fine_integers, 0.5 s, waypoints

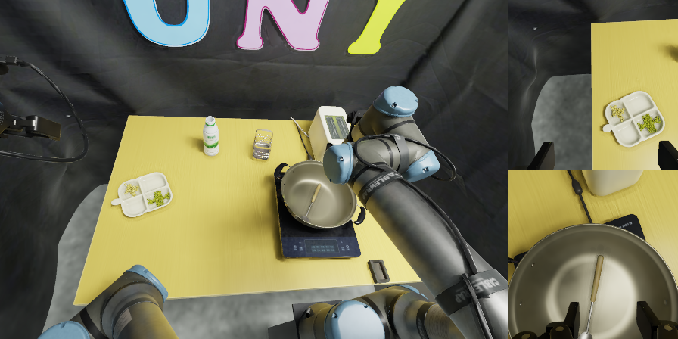R 430 -375 243, 16 -4 -99, -35 -94 -2, 53. L 375 372 432, 50 3 -87, 0 -100 -4, 87. Camera 0 0 854, 56 -14 -82, -8 -99 12
42975,-37468,24291,30680,-5569,2660,5335,37455,37204,43242,-29990,221,-7986,8693

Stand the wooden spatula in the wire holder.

46016,-37780,14811,30201,-8583,8,3322,37455,37204,43242,-29990,221,-7986,8692
